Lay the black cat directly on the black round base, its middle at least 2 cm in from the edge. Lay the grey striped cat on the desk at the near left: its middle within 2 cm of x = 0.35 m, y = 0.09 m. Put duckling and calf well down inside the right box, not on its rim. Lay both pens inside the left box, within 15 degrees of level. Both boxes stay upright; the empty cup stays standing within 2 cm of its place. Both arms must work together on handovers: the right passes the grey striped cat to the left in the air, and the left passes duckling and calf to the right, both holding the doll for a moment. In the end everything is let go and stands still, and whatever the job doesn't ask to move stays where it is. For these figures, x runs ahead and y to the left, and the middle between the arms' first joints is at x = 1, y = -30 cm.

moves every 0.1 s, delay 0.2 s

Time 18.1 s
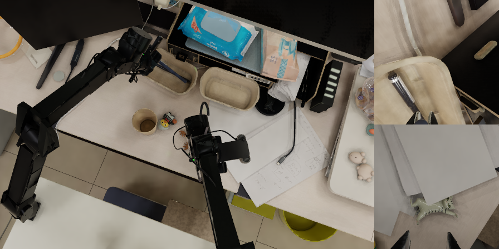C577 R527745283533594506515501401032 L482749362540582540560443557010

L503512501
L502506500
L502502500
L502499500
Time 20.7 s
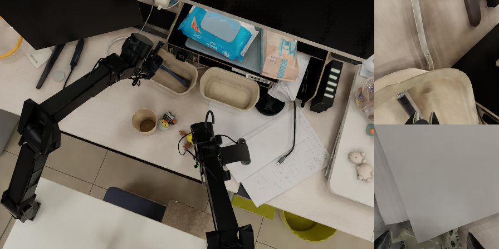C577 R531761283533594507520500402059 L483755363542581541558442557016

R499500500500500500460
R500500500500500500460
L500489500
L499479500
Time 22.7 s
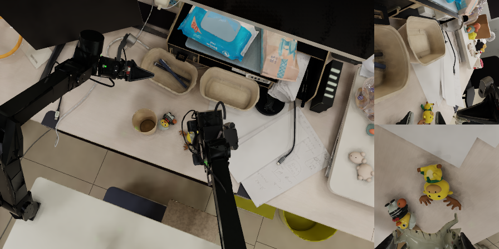C577 R507740298475592531515536408052 L479728340595530491524410463021

R471474532515494533490 L496492483509518491500
R472473531515494533490 L496494485507515492500
R475474528514495529490 L496494487506513493500
R478474525513496525490 L495494487505512493500
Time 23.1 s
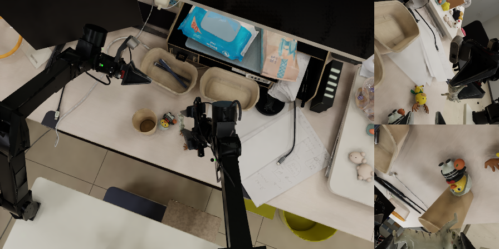C577 R498732310440567544501556417052 L478725334593521469502415447021

R483478520510497519490 L495494487504512493500
R487482515508497515490 L495494486504511493500
R492488508505498509490 L497493483503511493500
R496492503503499504490 L500492483504511492500
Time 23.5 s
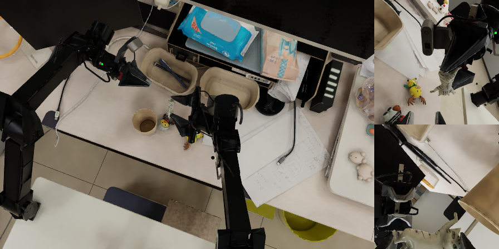C577 R491726319424542549487564425052 L477723331588518457488420441021

R498494501 L506493482502508493500
R499495500 L515494483501506494500
R499495500 L518495486499503496500
R499495500 L517497488498501498500
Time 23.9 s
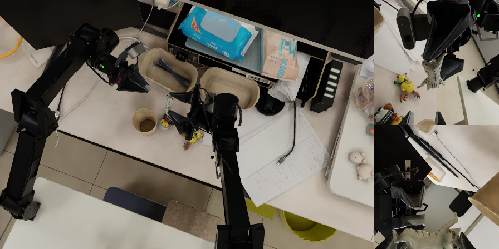C577 R490725320422537550484565426052 L478723326584516448476425438021

R499496500 L510495495
R499497500 L504491500499499497500
R499498500 L500493500498499498500
L499493500497499498500
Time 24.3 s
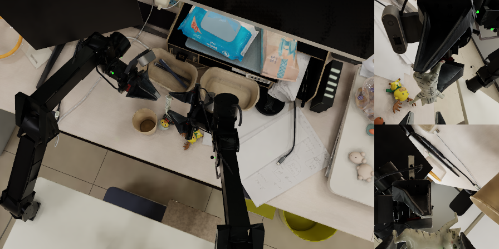C577 R490724320421536550484566426052 L483724321582515445473426438021

L500492501
L500491500
L500494500
L499497500
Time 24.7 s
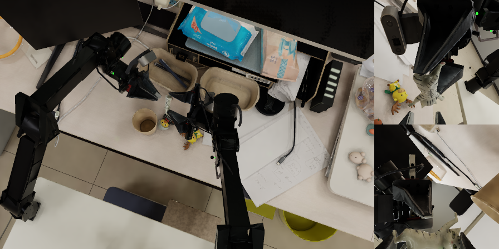C577 R489724320421536550484566427052 L484723321583514446473425439021

hold
hold
hold
hold
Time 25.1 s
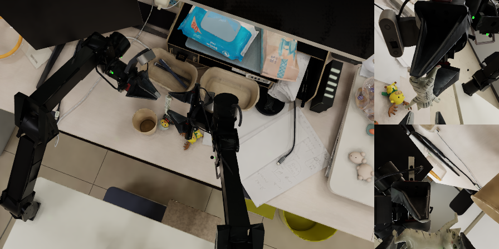C577 R489724320421536550484566427052 L483722321583513446473425440021

L506501496501500500526
L512502493501501500526
L518501492501500500514
L522503488
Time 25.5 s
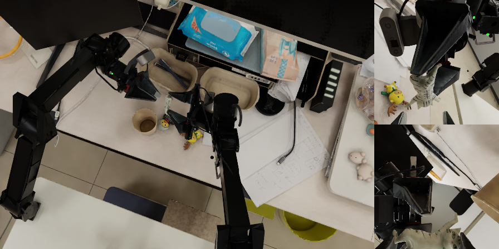C577 R489724320421536550484566427052 L484723321583513446473425440039

L521502492
L517501496
L509502499
L504503502
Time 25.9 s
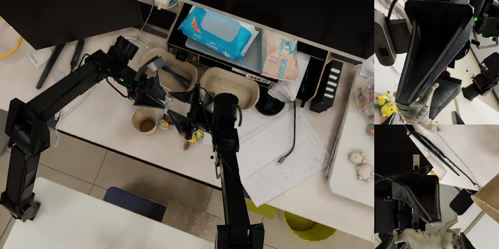C577 R489724320421536550484566427052 L491723316583511445471425441046

L502503503
L501503503
L501503502
L501503502
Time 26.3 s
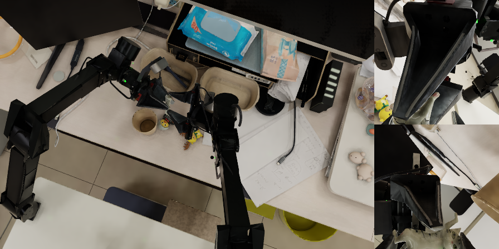C577 R489724320421536550484566427052 L492723316583511445471424441046

L501502502
hold
hold
L500500500501500500460
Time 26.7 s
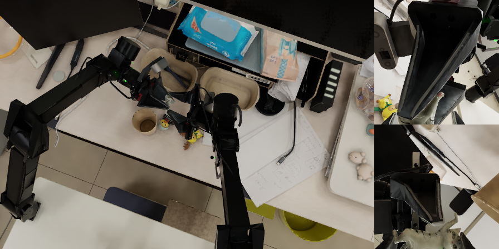C577 R489724320421536550484566427052 L492724316583513446473424440046

L500500500501500500460
L500500500500500500468
L500499499499501500481
L500499500499501500483
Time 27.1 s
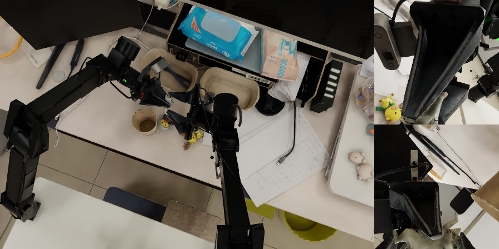C577 R489723320421536549483565426052 L492724316584514447473426439019

L500500499498500500483
R501502500 L500501499498500499483
hold
hold
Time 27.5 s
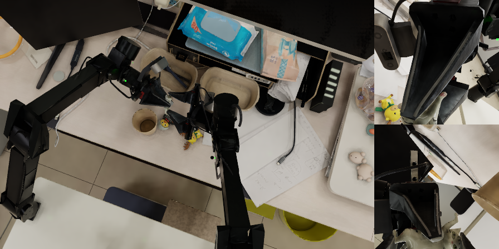C577 R489723320421536550483565426052 L492724316583513447473425439018

hold
hold
R500500501501499500524
R500500501501499500524
R499499500500500500519
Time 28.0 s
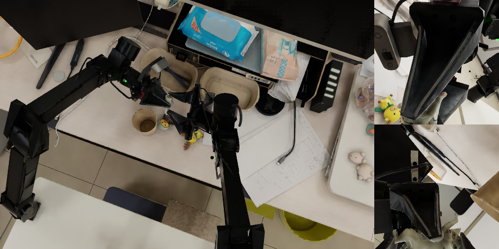C577 R489724320421536550484565426053 L493724316583513446473425440018

hold
hold
hold
hold
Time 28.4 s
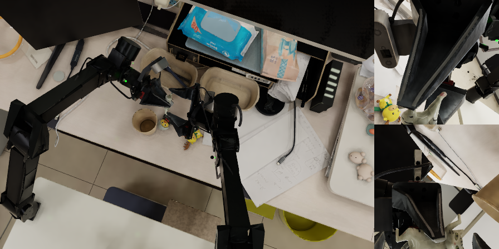C577 R489723320421535550484567427074 L493724316583513446473424441018

R510497494
R520493488
R523481484505494496500 L492499504
R519472483511488493500 L485498509
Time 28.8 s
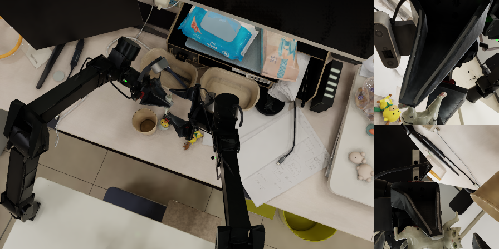C577 R491723319421536550484566426074 L493724316583513446473425440018

R506468486516483489500 L474503510500498506490
R497468490519480487500 L466511509499495511490
R492473492520479486500 L453519508500491520490
R492480492519479486500 L442521509502488527490
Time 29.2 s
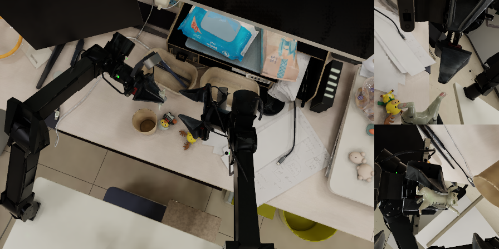C577 R497711315418537544500577436074 L486722319584514448475425439018

R493489492519478485500 L435521511503485532490
R493495492521476485500 L433523511503484534490
R493507492522475484500 L433525510501483535490
R494514492522476484500 L432524510500483535490
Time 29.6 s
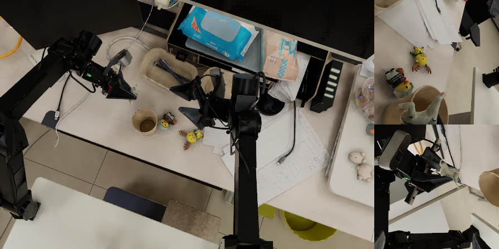C577 R495702315416543533530588462074 L464727324583542463509425435017

R496521494522476483500 L432524509500483535490
R497524495523476483500 L432523508500483535490
R497530496523476483500 L430522509501482536490
R497532496523476484500 L429521509501482535490
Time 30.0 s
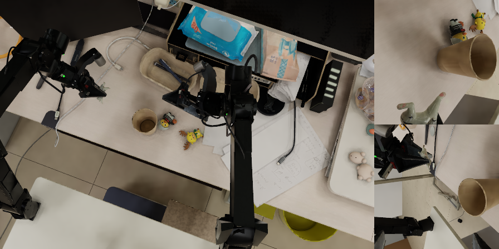C577 R492706313418553521554584500074 L440734328565574481551440438017

R497535498524476484500 L427521509500482535490
R497537498524476484500 L425521509500482535490
R497539500524476484500 L430522508501483532490
R498539501524476484500 L435523507501485529490
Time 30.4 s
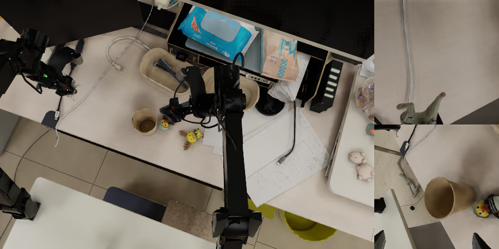C577 R491718312425565514564566540074 L415741333532595495582470451017

R498539501524476484500 L457528506501490520490
R498538501524477484500 L475533503500494512490
R498531502522479486500 L488533501499497506490
R499524503520482488500 L493529501499499504490
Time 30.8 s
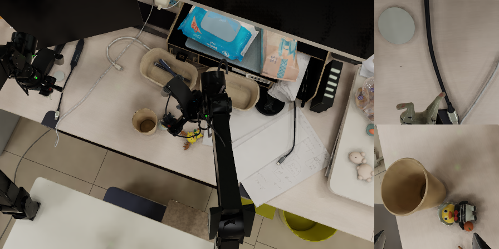C577 R490734311436575512557537573074 L396750336505600500593496464017

R500518502515486491500 L495522501500499504490
R500514501511490494500 L495518501499499504490
R500506501506494497500 L494511500499499504490
R500500500503498499500 L494507499499499503490
